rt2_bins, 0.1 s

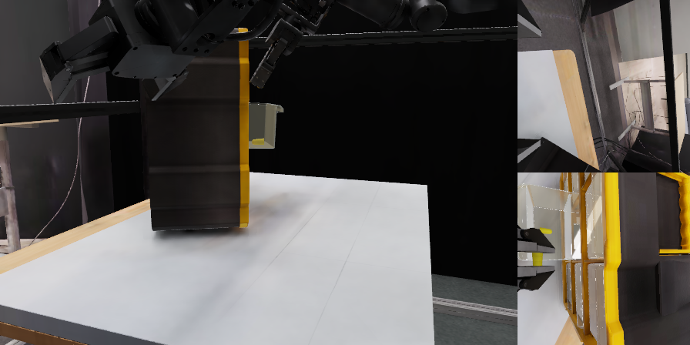R 363 -153 249, 45 25 -85, 47 -88 -1, 16. L 365 324 216, 79 -23 -57, -27 -96 1, 107. Camera 43 693 224, 35 -92 -19, -94 -35 0

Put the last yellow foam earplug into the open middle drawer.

0 127 136 120 127 128 129 255 128 128 128 128 128 128 0
